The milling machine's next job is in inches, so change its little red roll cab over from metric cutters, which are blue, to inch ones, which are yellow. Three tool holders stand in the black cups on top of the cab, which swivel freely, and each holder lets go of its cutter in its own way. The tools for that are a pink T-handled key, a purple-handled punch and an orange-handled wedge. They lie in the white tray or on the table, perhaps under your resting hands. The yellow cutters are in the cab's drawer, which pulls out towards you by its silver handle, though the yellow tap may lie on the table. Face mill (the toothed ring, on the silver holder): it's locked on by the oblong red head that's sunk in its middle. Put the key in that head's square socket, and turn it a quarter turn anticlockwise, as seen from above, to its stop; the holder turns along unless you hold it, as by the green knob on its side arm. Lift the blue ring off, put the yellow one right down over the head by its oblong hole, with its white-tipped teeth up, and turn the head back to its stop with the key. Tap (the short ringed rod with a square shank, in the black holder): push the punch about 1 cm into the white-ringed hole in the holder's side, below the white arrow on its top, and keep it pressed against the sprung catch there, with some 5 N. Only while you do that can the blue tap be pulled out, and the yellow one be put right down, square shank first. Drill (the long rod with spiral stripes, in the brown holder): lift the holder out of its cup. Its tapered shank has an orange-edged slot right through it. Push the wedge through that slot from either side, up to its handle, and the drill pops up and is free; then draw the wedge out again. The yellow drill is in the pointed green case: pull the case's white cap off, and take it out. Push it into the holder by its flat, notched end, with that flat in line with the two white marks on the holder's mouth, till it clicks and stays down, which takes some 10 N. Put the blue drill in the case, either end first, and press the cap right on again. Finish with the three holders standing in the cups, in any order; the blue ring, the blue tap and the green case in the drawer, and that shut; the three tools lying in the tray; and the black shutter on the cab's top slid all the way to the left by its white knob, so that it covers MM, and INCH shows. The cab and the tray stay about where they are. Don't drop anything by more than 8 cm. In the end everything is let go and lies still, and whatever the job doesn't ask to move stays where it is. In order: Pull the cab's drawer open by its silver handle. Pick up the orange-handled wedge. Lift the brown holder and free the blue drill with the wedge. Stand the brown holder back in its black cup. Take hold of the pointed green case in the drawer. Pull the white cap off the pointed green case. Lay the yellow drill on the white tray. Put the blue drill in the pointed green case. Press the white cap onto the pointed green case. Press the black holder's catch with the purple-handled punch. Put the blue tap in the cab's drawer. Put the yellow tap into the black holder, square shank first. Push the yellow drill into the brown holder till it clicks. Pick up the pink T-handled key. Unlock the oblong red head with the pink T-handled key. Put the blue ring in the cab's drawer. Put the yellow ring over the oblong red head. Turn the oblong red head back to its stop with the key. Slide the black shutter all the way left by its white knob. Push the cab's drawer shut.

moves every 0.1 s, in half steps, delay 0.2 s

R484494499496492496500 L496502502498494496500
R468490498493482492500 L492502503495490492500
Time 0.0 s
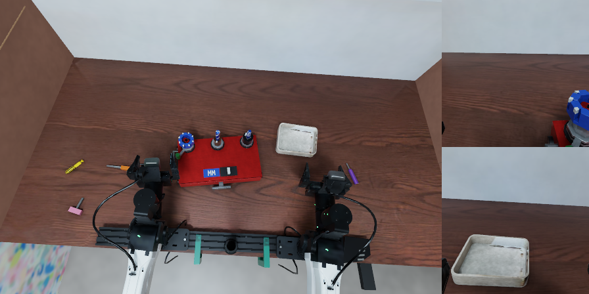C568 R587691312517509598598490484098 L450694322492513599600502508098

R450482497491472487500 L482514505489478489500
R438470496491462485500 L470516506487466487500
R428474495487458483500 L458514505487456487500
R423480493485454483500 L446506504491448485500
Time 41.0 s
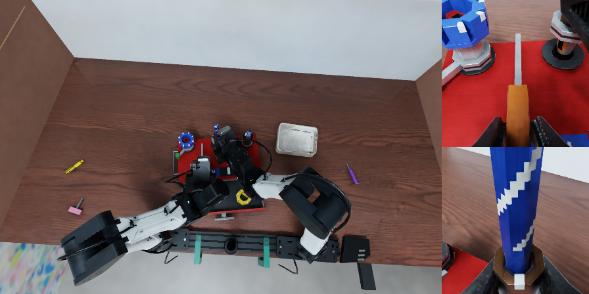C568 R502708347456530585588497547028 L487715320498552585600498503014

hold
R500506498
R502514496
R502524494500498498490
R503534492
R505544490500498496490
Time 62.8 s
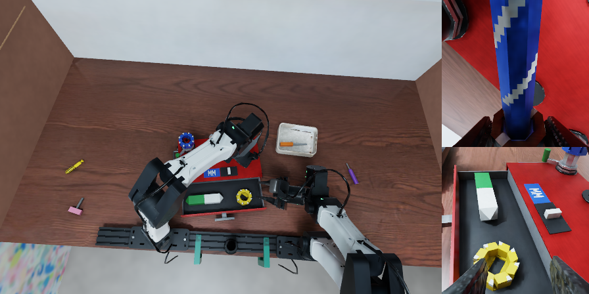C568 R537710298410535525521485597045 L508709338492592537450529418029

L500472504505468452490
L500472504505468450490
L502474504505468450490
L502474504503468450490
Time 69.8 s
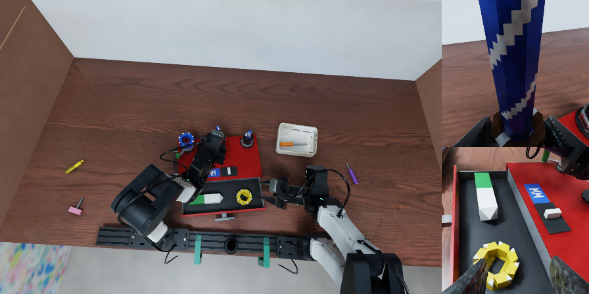C568 R537710298410536525521485597045 L504708348537524590593496463029

L494514496
L494514498
L494514498
L496514498
L496512498
L496510498
L496510498
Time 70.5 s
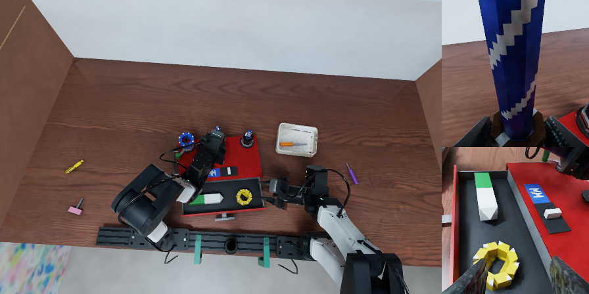C568 R537710298410536525521485597045 L503708348537524590593496463029

L496510498
L496510498
L496510498
L496510498
L496510498
L496510498
L496510498
L496510498
L494498498500498502490
L494486498
L492480499
L490472499
L498450506510498493490
L499452508510498493490
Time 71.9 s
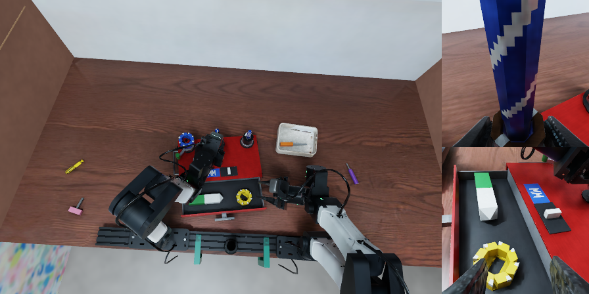C568 R537710298410536525521485597045 L502712346535531588593499463029

L499458510510496493490
L501464510510496493490
L501468510510496493490
L501468510510496493490
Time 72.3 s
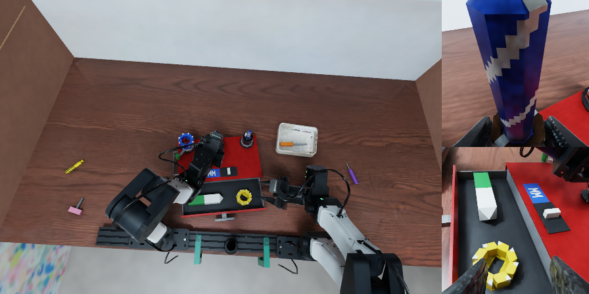C568 R537710298410536525521485597045 L501712346535532588593499463029

L501468510510496493490
L501468510510496493490
L501470510510496493490
L501470510510496493490
L501470510510496493490
L501470510510496493490
L501472510508496493490
L501472510508496495490
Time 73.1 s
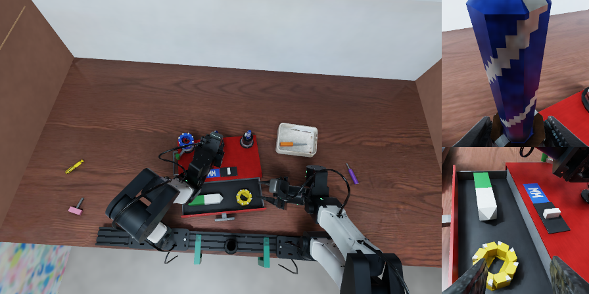C568 R537710298410536525521485597045 L501712346535532588593499463029

L501474510508498495490
L501476508508498495490
L503478508506498496490
L502480506504500496490
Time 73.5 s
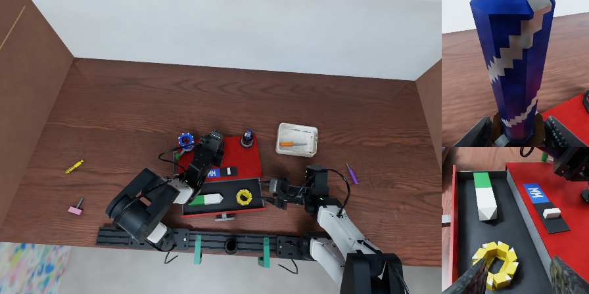C568 R537710298410536525521485597045 L501711346534531589593499464029

L502480506504500496490
L504484506
L504494504
L506496504
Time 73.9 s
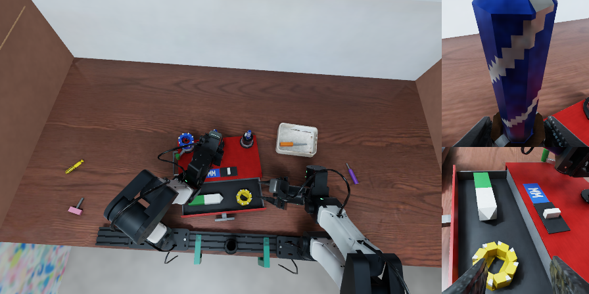C568 R537710298410536525521485597044 L501709346534529590594499465029

L506496504
L506496504
L504496504
L504496504
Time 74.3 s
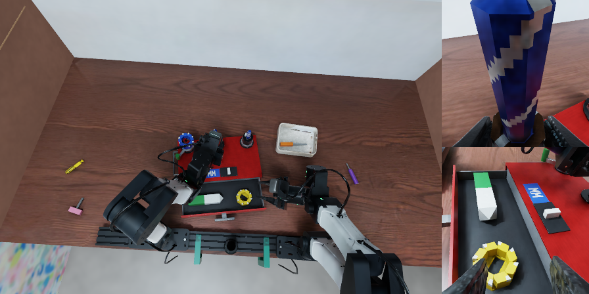C568 R537710298410536525521485597044 L501709346534529589594499465029

L504496504
L504496502
L504496502
hold
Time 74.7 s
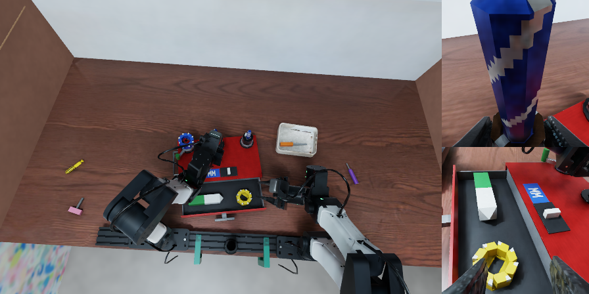C568 R537710298410536525521485597044 L501709347535529589593499464029

hold
hold
hold
L500506496
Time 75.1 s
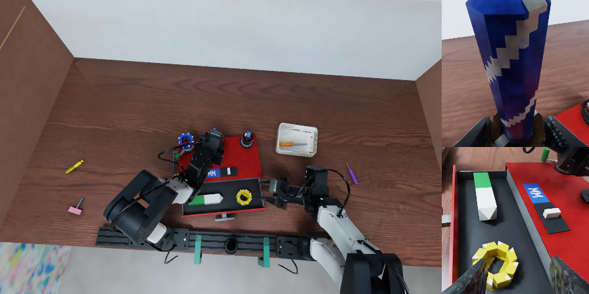C568 R537710298410536525521485597044 L501708347534528590594498465029

L501508492
L501508492
L501508492
L506486500502502498490
L509466507506504496490
L509462509502506498490
L509464511498508500490
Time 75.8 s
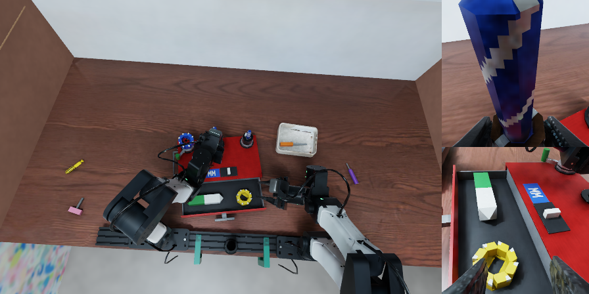C568 R537710298410536525521485597044 L501707348534527590594498465029

L506482506494510500490
L508496501494510502490
L508506497492510503490
L510506497494510502490
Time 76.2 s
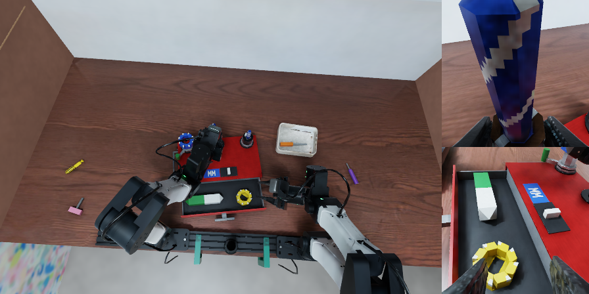C568 R537710298410536525521485597044 L500706349534531589593498465029

L508500499496508502490
L508500499496508502490
L508502497496508502490
L508500497498508502490
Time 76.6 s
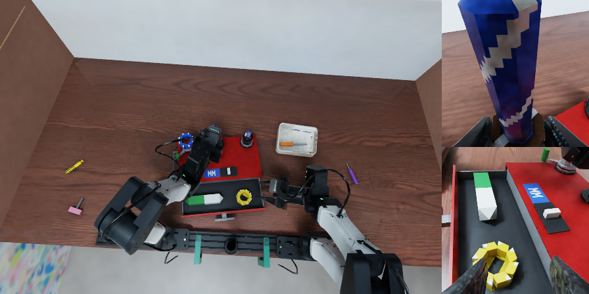C568 R537710298410536525521485597044 L500709348536536586593498462029

L508498497498506500490
L508498497498506500490
L508498499
L508498499
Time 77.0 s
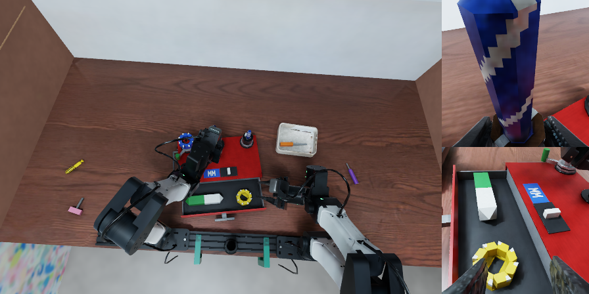C568 R537710298410536525521485597044 L500709348536537586592499462029

L508498499
L508498499
L506498498
hold
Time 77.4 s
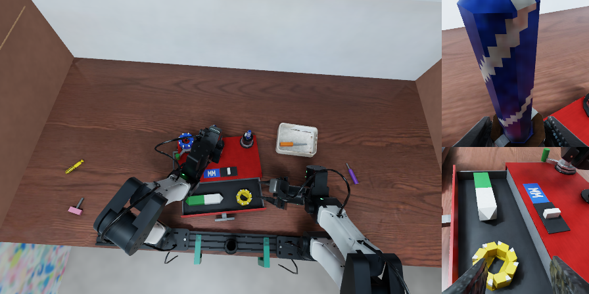C568 R537710298410536525521485597044 L501709348537537585592498460029

hold
L500496502
L498496502
L498496502
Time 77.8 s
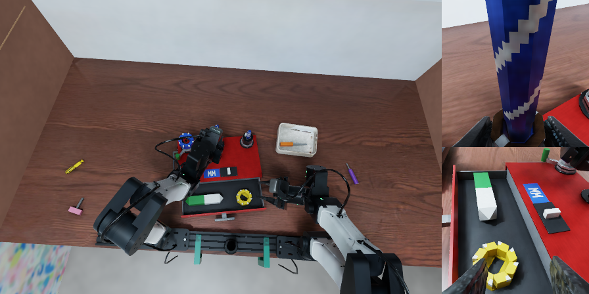C568 R537710298410536525521485597044 L501709347539538584591498459029

L498496502
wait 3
L502498500502494500490
L502496498502490500490
L504496496504486502490
L506494494504484502490
L504494496504486500490
L498494500504488500490
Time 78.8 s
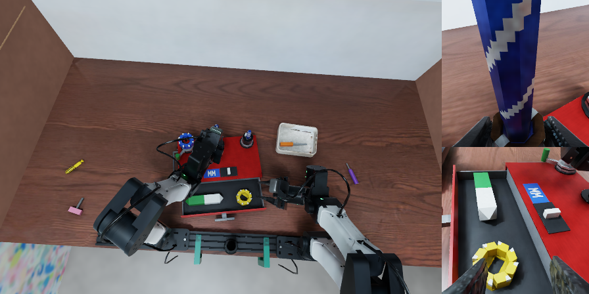C568 R537710298410536525521485597044 L501708347535537586593501462029

L498496502502490498490
L502498500502494498490
L504498500
L506498498
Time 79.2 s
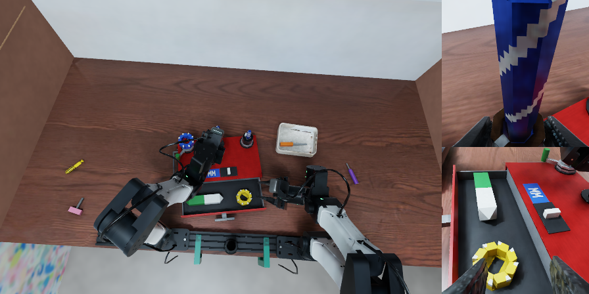C568 R537710298410536525521485597044 L501708347531536588594502466029

L504502498
hold
hold
hold
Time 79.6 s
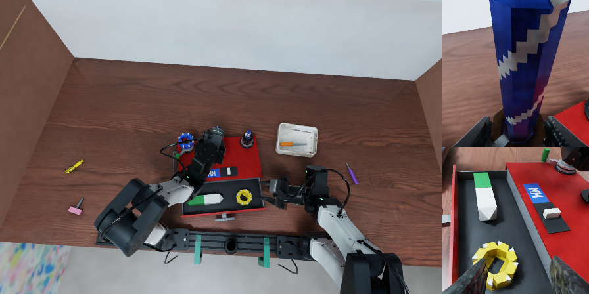C568 R537710298410536525521485597044 L501707347530535589594501467029

L502504500
L502504500
L500504500
L500504500
L500504500
L498514498496500502490
L498520496
L496524494494500502490
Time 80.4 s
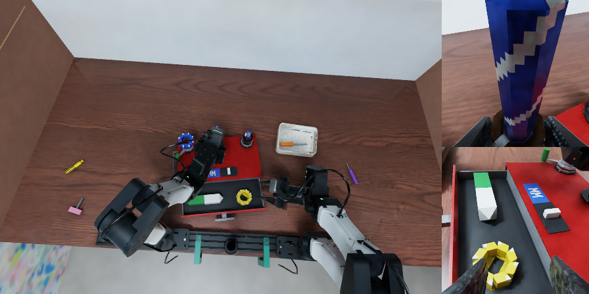C568 R537710298410536525521485597044 L501708347530535589595501467029

L493522492494500502490
L495522492
L496522494
L496522494
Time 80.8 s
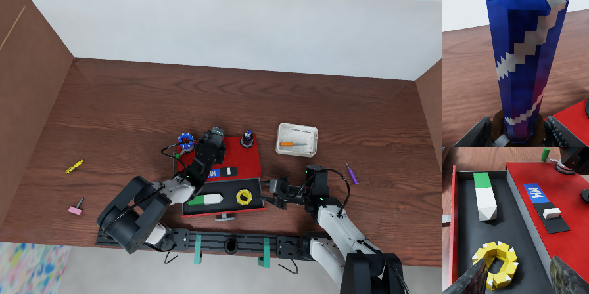C568 R537710298410536525521485597044 L501709347530536588595501467029

L498520496
L498516496500500500490
L498514496
L498510494
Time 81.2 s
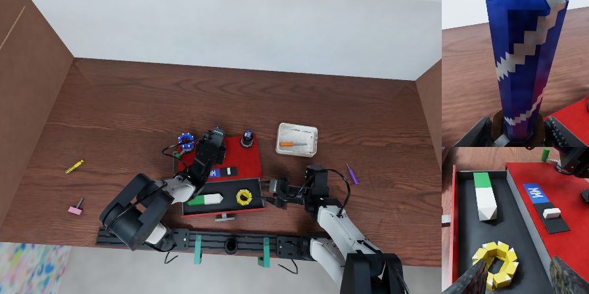C568 R537710298410536525521485597044 L502710347530536588595501467029

L496508494500500500490
L496508494
L496510494
L496510494
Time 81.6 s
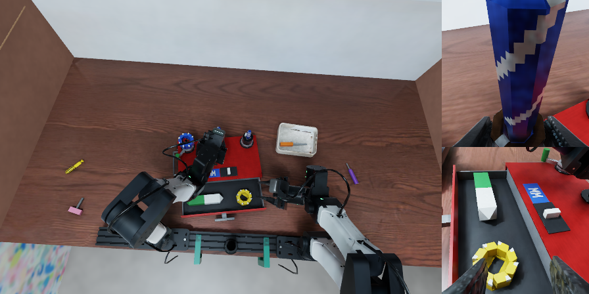C568 R537710298410536525521485597044 L502710348530535589595501468029

L496510494
L496510494
L496508494
L496508494
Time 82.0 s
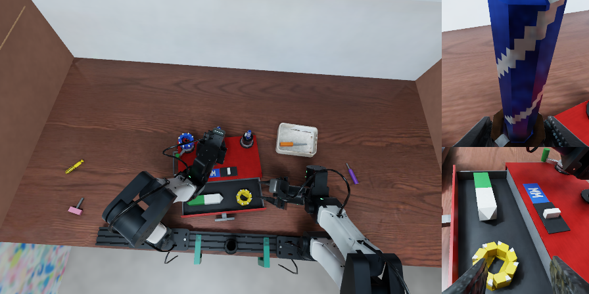C568 R537710298410536525521485597044 L502710348530535589595500468029

L496508494
L496508494
L496510494
L496510494
